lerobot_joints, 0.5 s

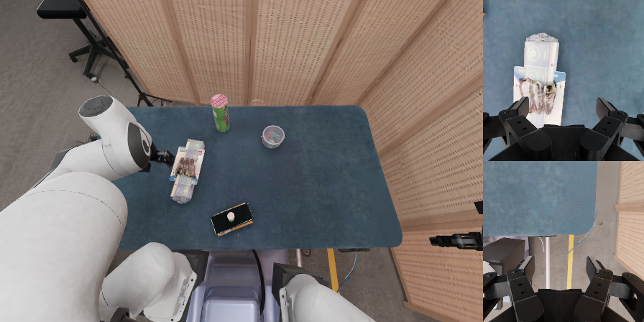R joints -27 -36 -22 -149 -14 115 -92, 229 -536 304, 0 0 -100, 14 -99 0, 64. L joints 53 -27 -40 -156 -23 132 162, 364 348 200, -1 0 -100, -9 100 1, 85. Camera 149 0 854, 38 6 -92, 15 -99 -1
{"right_j1.pos": -27.1, "right_j2.pos": -35.6, "right_j3.pos": -22.0, "right_j4.pos": -149.1, "right_j5.pos": -14.1, "right_j6.pos": 115.0, "right_j7.pos": -92.0, "right_grip.pos": 75, "left_j1.pos": 52.9, "left_j2.pos": -27.4, "left_j3.pos": -40.2, "left_j4.pos": -155.8, "left_j5.pos": -22.8, "left_j6.pos": 131.7, "left_j7.pos": 161.6, "left_grip.pos": 100}

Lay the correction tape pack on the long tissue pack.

{"right_j1.pos": -27.1, "right_j2.pos": -35.6, "right_j3.pos": -22.0, "right_j4.pos": -149.1, "right_j5.pos": -14.1, "right_j6.pos": 115.0, "right_j7.pos": -92.0, "right_grip.pos": 74, "left_j1.pos": 52.9, "left_j2.pos": -27.3, "left_j3.pos": -40.2, "left_j4.pos": -155.5, "left_j5.pos": -23.0, "left_j6.pos": 131.7, "left_j7.pos": 161.6, "left_grip.pos": 100}
